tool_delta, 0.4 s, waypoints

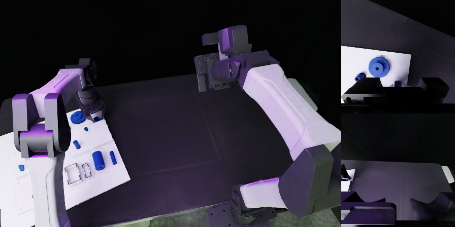R 130 497 517, -19 67 71, 97 1 25, 73. L -284 696 541, -17 95 24, 82 1 57, 33. Camera 719, 0 78 63, 100 0 0

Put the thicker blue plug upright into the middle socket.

R500500500500500500501 L503499501499500500499
